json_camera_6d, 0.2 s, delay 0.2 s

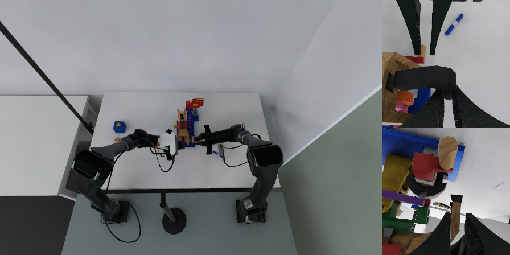R 25 73 985, -81 22 55, 6 95 -30, 18. L -52 94 956, 75 22 63, 6 92 -39, 12. Camera 980, 1 -50 -87
{"right": {"position": [0.025, 0.073, 0.985], "rotation": [0.590, 0.210, 0.780, 0.056, 0.953, -0.299], "gripper": 0.018}, "left": {"position": [-0.052, 0.094, 0.956], "rotation": [0.660, -0.334, -0.673, 0.064, 0.917, -0.393], "gripper": 0.012}}

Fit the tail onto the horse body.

{"right": {"position": [0.025, 0.073, 0.985], "rotation": [0.590, 0.210, 0.780, 0.056, 0.953, -0.299], "gripper": 0.016}, "left": {"position": [-0.053, 0.089, 0.961], "rotation": [0.658, -0.343, -0.671, 0.083, 0.918, -0.388], "gripper": 0.000}}
